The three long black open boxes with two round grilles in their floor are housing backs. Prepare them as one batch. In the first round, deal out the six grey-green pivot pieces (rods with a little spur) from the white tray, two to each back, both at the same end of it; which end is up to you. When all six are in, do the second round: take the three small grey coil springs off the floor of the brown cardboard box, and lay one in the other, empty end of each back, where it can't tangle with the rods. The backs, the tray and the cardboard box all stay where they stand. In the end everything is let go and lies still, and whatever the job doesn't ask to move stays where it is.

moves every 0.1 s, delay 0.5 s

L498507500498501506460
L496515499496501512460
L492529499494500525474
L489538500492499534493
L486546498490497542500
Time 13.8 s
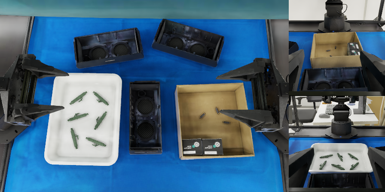C574 R535628284400500503503500600069 L450630286600502496496502400070

L484551496489496547500
L483556498493491550500
L483556498497489550500
L484551497501489547500
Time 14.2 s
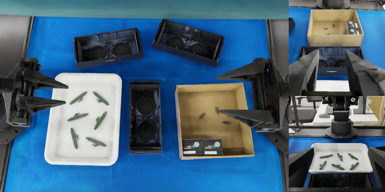C574 R535628284400500503503500600069 L447642286595530496498495400031

L485547499503489543500
L490533500503491532500
L494522500502494522500
L500508500501497510500
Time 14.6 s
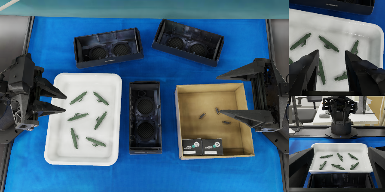C574 R535628284400500503503500600069 L440662285561579498514487402031

L503500500500498503500
L504495499
L504495500
L505494499
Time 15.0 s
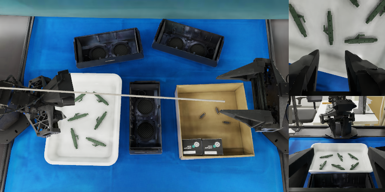C574 R535628284400500503503500600069 L435677285520598506528500404031

L504495500
L504496500
L502497500
hold
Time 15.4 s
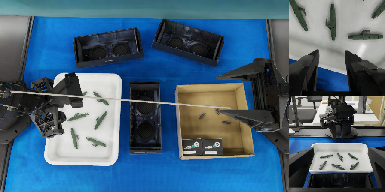C574 R535628284400500503503500600069 L435678285516599506529501404031

hold
hold
L503508501
L506517503
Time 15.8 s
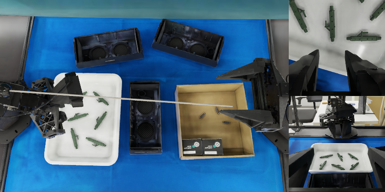C574 R535628284400500503503500600069 L436677285517598506530501404031

L510538506
L512555510501498501500
L508560511
L504558509
L499544506
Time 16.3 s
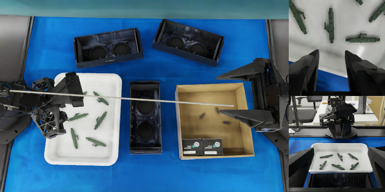C574 R535628284400500503503500600069 L438678284519598506529500404031

L495530504
L494516503
L495507503
L494504503
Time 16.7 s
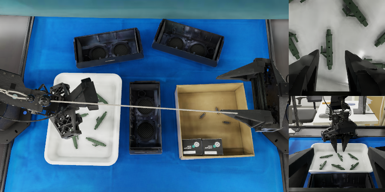C574 R535628284400500503503500600069 L443697287519598507531501405031

L495503503
L494503503
L495503503
L494503503
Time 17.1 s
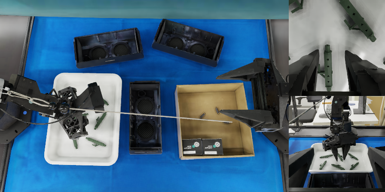C574 R535628284400500503503500600069 L444703287519598507530501405031

L495503503
L495503503
L495503502
L495503503
L495503502
L495503502
L495503502
L495503502
L496502502
L496502502
L495503502
L494501502
L494499502
L495499502500499501475
L496499501500500501475
L497499500500500501488
L497500500
L498500500
hold
L498490500
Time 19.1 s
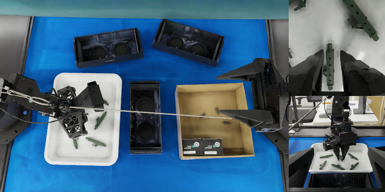C574 R535628284400500503503500600069 L443703288518598507532501405009

L499481500
L501464499
L504451499
L515450505500503497500
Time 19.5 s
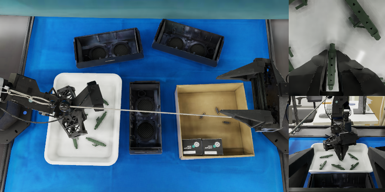C574 R535628284400500503503500600069 L443703288517598507532501405009

L524455512501504497500
L540468528502508497500
L554477539503511497500
L563486548503512497500
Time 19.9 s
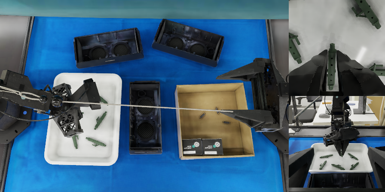C574 R535628284400500503503500600069 L441694288514599507532502405009

L567489550503513497500
L568491551504513497500
L568490551504513497500
L568490551504513497500
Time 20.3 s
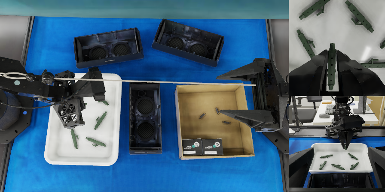C574 R535628284400500503503500600069 L451683296516598507521504402009

L568488552504514497500
L569488552504514497500
L568487552505514496500
L566485550505513496500
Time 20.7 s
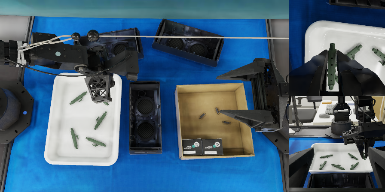C574 R535628284400500503503500600069 L472682314517598508503508400009

L564484549505512496500
L557483543504511496500
L551482538504510496500
L540481529504508495500
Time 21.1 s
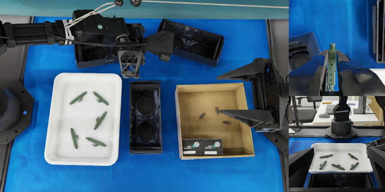C574 R535628284400500503503500600069 L494682332518598508484511402009

L532480522503506495500
L521479511502503495500
L512479504502501495500
L509478501502501495500
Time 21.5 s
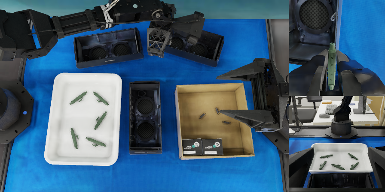C574 R535628284400500503503500600069 L513683347519598509469515406009

L508479500502501495500
L507479500502501495500
L507480500502500495500
L507481500502500495500
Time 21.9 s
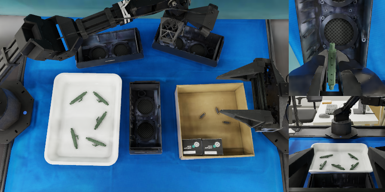C574 R535628284400500503503500600069 L519684352519598509465515408009

L505483499501500496500
L503484498501500497500
L502488498
L502493498
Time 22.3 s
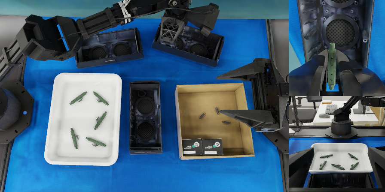C574 R535628284400501503503500600069 L520683353520597509464516408009

L501499498
hold
hold
L500507501
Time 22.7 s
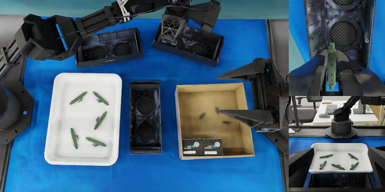C574 R535628284400501503503500600069 L521679353523597510465518408008

L500514503
L499529504
L497543504
L496549502
L495551502498500503500
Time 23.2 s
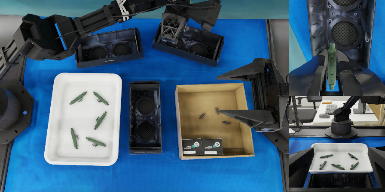C574 R535628284400501503503500600069 L521678353524596511465519408008

L494545501498500504500
L493539501498500504500
L495529502498500504500
L497523502498500504500
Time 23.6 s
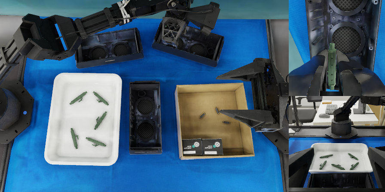C574 R535628284400501503503500600069 L522686354527596512466521408008

L497519503499500503500
L496515503
L496515502499500503508
L495514502499500503508
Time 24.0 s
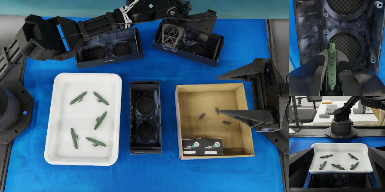C574 R535628284400501503503500600069 L523693354526596511466520408008

L495514502499500503505
L496515502
L496513502
L497507503
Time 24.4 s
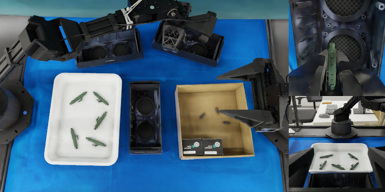C574 R535628284400501503503500600069 L523694354526596511466520408010

L498502502
L498501502
L499501501
hold
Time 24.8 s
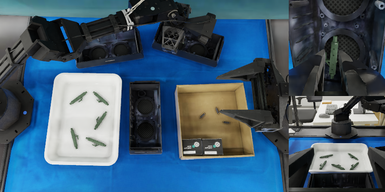C574 R535628284400501503503500600069 L522697354524597510465518408015

hold
hold
hold
L501491500
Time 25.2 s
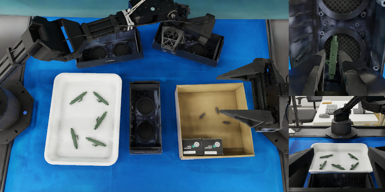C574 R535628284400501503503500600069 L522697354523597510465518408015

L500483500
L500470499
L499458498500500498500
L491457488500501497500
L484458478499501496500
L474471466498501496515
L468484456497501496515
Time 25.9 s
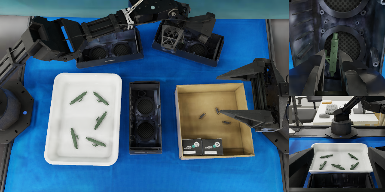C574 R535628284400501503503500600069 L521694354522597510465517408015

L461493447496501497509
L458497439496502497500
L454500436495502497500
L451501436495501497500
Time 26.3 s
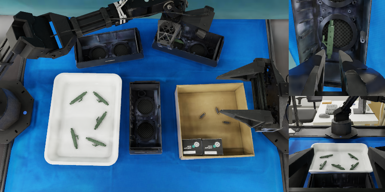C574 R535628284400501503503500600069 L515684350524597508465516408021

L449503436494501497500
L448505436494501498500
L447507436494501498500
L447508436494501498500
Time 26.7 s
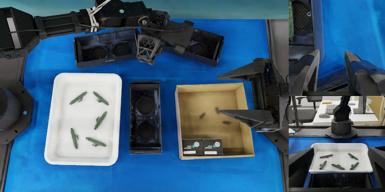C574 R535628284400501503503500600069 L501683332527596504464514408030

L446509436494501499500
L445511437494501499500
L445512437494501500500
L445512438495501500500
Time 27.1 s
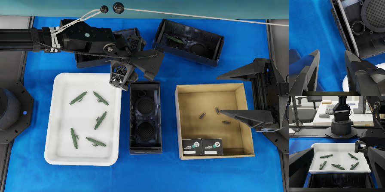C574 R535628284400501503503500600069 L483683312531595498463510408030

L448512442495501500500
L450513448496502500500
L461513462497502501500
L470512473499502502500
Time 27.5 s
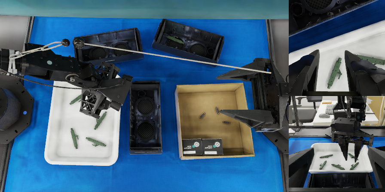C574 R535628284400501503503500600069 L466683291535593491463505407030

L481511487500501503500
L488511495500501503500
L491511499501500503500
L492511500501500503500
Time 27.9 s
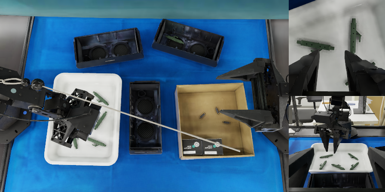C574 R535628284400501503503500600069 L451684272538591486462501408030

L492510500500500503500
L493510499500501504500
L495508500501501503500
L496506500
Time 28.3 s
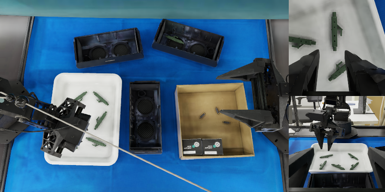C574 R535628284400501503503501600069 L448684269538591485462501408030

L497504500
L499502499
hold
hold
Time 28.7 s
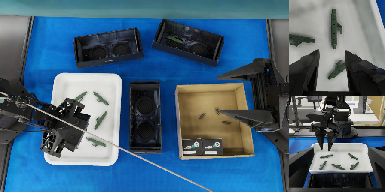C574 R535628284400501503503501600069 L447686270537592485462500408030

hold
hold
L509502497
L517505493500499500500
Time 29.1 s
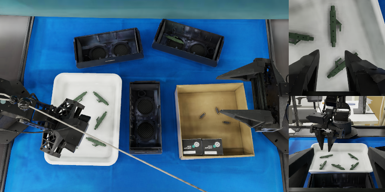C574 R535628284400501503503501600069 L446687270535592486461500408030

L531510488
L541513484499499498500
L532523489
L519530494
L510526497
L505520498
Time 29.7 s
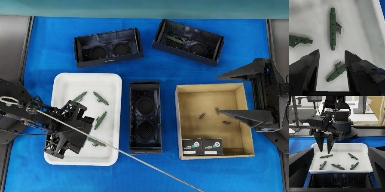C574 R535628284400501503503501600069 L449690268534593486462500407030

L501511499
L500505500
hold
hold
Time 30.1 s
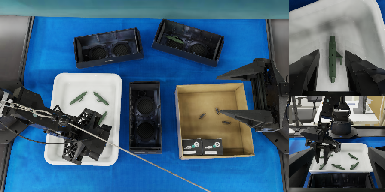C574 R535628284400501503503501600069 L457700265535592486463500407030

hold
L499500500501501501476
L499500500500500501475
L499499500500500500487
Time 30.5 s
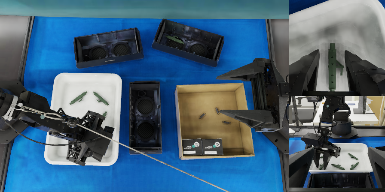C574 R535628284400501503503501600069 L458702265536592486463500407030

hold
hold
hold
L499490500
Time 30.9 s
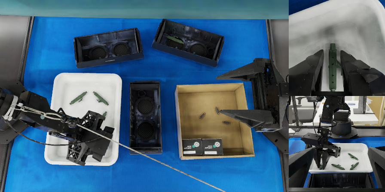C574 R535628284400501503503501600069 L458703265536592486463501407008

L499480500
L502462500
L504448500
L515447510
L522454520499499497500
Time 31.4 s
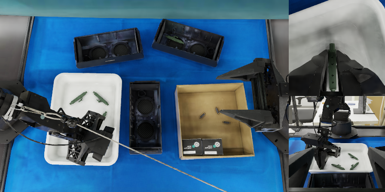C574 R535628284400501503503501600069 L457702265535593486463500407008

L536467542498498498500
L547477558497497498500
L553485568496495498500
L554490571496495498500
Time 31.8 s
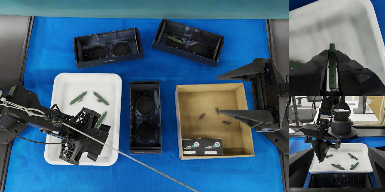C574 R535628284400501503503501600069 L456689265533593486461500408008

L554491571497496498500
L554490571497496498500
L554490572497496497500
L553490573497497497500
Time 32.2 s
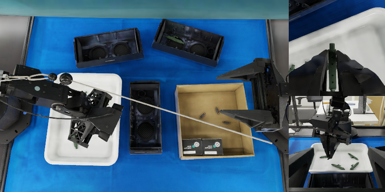C574 R535628284400501503503501600069 L469682281533593484461498408008

L553489574498497497500
L553488575498497497500
L551487572498498497500
L548486571499498497500
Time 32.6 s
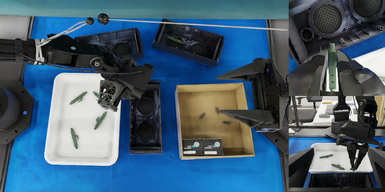C574 R535628284400501503503501600069 L486682303533592481463494407008

L542485564499498497500
L537484558500498497500
L528483546500498496500
L522482536501498496500
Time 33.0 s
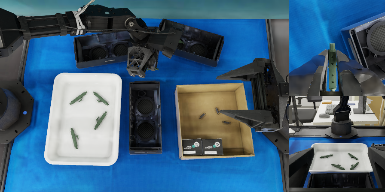C574 R535628284400501503503501600069 L504682326532592477465489407008

L513481524501498496500
L506482514502499496500
L503481510502499496500
L503481509502499496500
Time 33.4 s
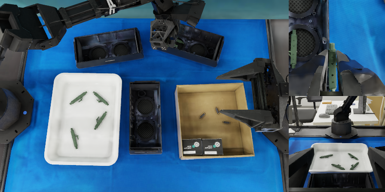C574 R535628284400501503503501600069 L517683344532592475465487407008

L502481508501498496500
L502481508501498496500
L501484508501498496500
L501486506501499497500
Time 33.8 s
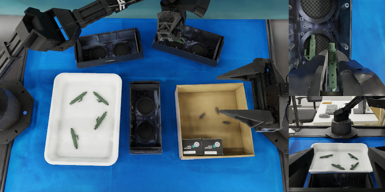C574 R535628284400501503503501600069 L520683348531592475465487407008

L501487503
L502490501
L501492500
L501496499
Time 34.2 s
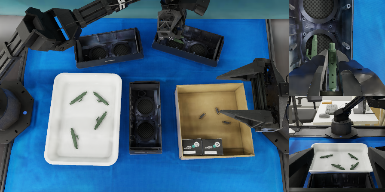C574 R535628284400501503503501600069 L520682349533591475466487407008

L500498499
hold
hold
L500502499
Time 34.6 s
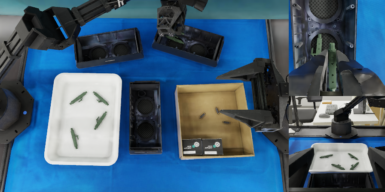C574 R535628284400501503503501600069 L521679350534591476466489407008

L500502499
L500502499
hold
L499508499
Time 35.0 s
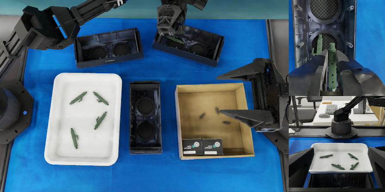C574 R535628284400501503503501600069 L521678350535591477466489407008

L498514499499500501500
L496528499499501502500
L495538499499501503500
L496542499
L497544499
L497539499
L496534498
